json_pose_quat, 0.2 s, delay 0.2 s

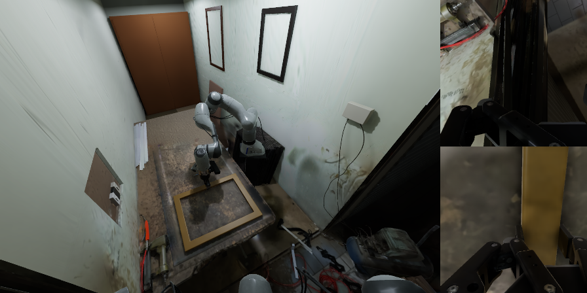R 308 -124 19, -1 0 -100, -50 86 0, 41. L 345 627 389, 46 2 -89, 0 100 3, 87. Camera 60 583 1001, 13 -76 -64, -99 -13 -6
{"right": {"position": [0.308, -0.124, 0.019], "rotation": [0.003, 0.260, -0.966, 0.000], "gripper": 0.041}, "left": {"position": [0.345, 0.627, 0.389], "rotation": [0.235, 0.002, 0.972, 0.013], "gripper": 0.087}}

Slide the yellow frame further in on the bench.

{"right": {"position": [0.322, -0.144, 0.020], "rotation": [0.002, 0.261, -0.965, 0.001], "gripper": 0.001}}
